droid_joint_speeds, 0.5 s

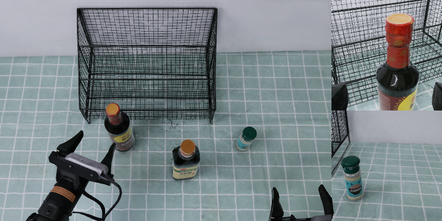R joints -2 -1 4 0 15 -3, 184 -292 164, 97 1 -25, 3 -100 5, 100. L joints -27 62 -19 -5 -23 1, 296 163 211, 88 -36 -30, -38 -92 -2, 72. Camera 36 12 1033, 38 -1 -93, -2 -100 0

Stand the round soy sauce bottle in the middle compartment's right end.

[0.00, 0.00, 0.00, 0.00, 0.00, 0.00, 0.00, -0.03, 0.13, -0.06, -0.01, -0.08, 0.00, 0.28]
